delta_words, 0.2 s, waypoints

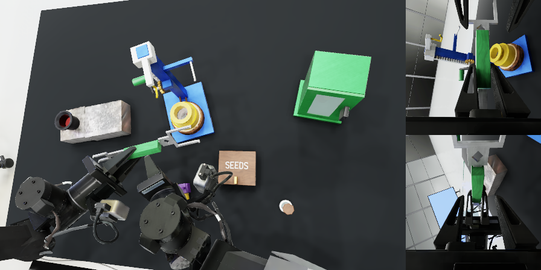R -220 498 37, -50 42 76, 11 90 -43, 40. L -272 514 64, 70 23 67, 11 90 -43, 18. Camera 703, -23 96 18, 97 23 0

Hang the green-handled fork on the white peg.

R left 6 down 5 away 14 tipaway 0 close 1 L right 0 close 18
